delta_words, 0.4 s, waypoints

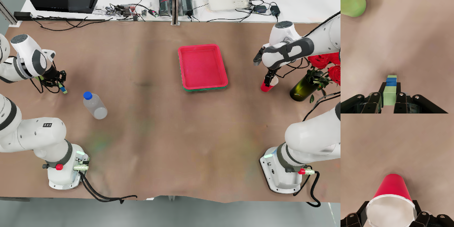R 556 957 664, 22 96 -16, 57 0 82, 72. L -634 973 647, 0 100 0, 83 0 56, 19. Camera 1034, -1 90 43, 100 1 0

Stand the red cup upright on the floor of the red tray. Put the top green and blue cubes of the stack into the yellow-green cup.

R left 6 up 43 away 1 close 41 L left 6 up 43 away 2 close 19
